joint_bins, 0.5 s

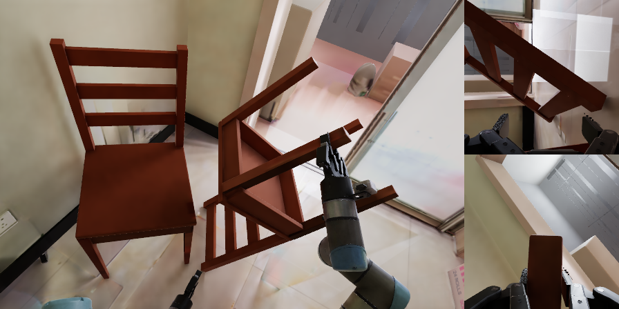R joints 46 -102 68 -168 -48 -128, 501 -362 957, 96 -2 26, 15 -79 -59, 38. L joints 8 -84 131 -29 37 76, 406 -71 157, 87 -45 -19, -17 10 -98, 87. Camera -10 8 1447, 66 -15 -74, -5 -99 16

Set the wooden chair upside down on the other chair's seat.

141 125 126 143 112 115 1 128 128 128 128 128 128 255
